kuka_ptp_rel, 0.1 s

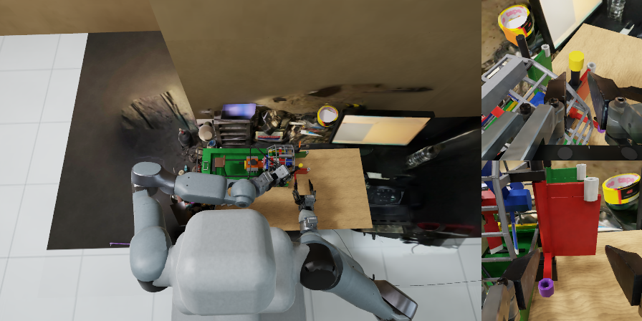R joints -107 41 6 107 28 33 35, 320 -317 252, 97 -4 -25, -4 -100 0, 61. L joints 6 -70 70 -112 -69 17 -39, 350 -256 370, 43 -77 -48, -87 -49 0, 19. Camera 60 -28 1460, 29 0 -96, -3 -100 -1

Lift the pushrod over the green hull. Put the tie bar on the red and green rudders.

R: PTP_REL {A1 -0.39, A2 -0.71, A3 0.04, A4 0.10, A5 -0.43, A6 0.06, A7 -0.25}
R: GRIP(38.7)
L: PTP_REL {A1 -1.67, A2 2.56, A3 -0.93, A4 -2.18, A5 -1.83, A6 1.70, A7 0.97}
L: GRIP(21.0)
